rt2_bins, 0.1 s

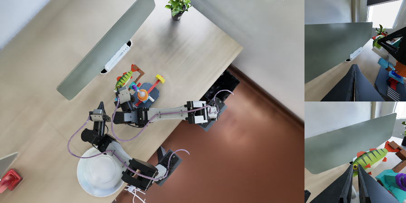R 476 42 242, 88 -40 -24, -44 -89 -15, 11. L 494 164 216, 61 -78 -14, -78 -62 0, 0. Camera 240 50 1176, 7 -7 -100, -75 -66 0

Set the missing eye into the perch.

0 127 129 128 128 128 128 255 128 128 128 128 128 128 255
